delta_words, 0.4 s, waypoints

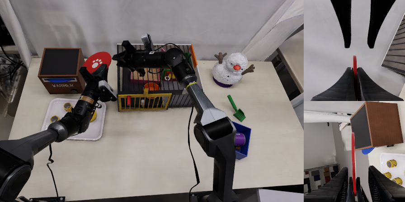R -65 568 484, -87 42 27, 41 91 -9, 26. L -115 582 450, 27 -5 96, 42 91 -7, 4. Camera 867, 9 87 48, 99 -10 0

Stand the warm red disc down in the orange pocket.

R up 1 away 3 tipaway 0 open 1 L right 5 down 2 near 2 cw 1 close 4
